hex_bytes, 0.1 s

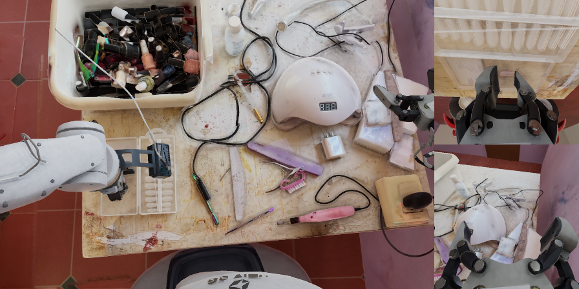R 348 663 316, -32 29 90, 94 1 33, 126. L -204 838 145, 5 100 1, 14 1 -99, 25. Camera 853, 0 96 26, 100 0 0

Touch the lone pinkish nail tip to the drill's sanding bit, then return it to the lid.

800800800800800800000800800800800800800B4A
